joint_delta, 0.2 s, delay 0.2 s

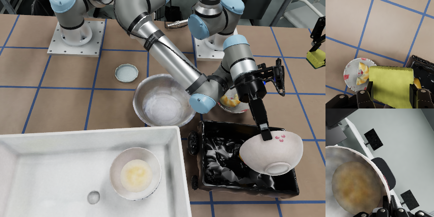R joints 139 -25 45 -198 -134 -59, 667 312 321, 100 9 -4, 8 -50 86, 6. L joints -57 -81 -94 -93 92 -75, 435 506 366, 0 0 -100, 94 35 0, 47. Camera 870 18 798, -50 6 -86, 1 100 6

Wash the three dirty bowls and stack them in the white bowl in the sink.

R496515498428530423494 L500500500500500500460
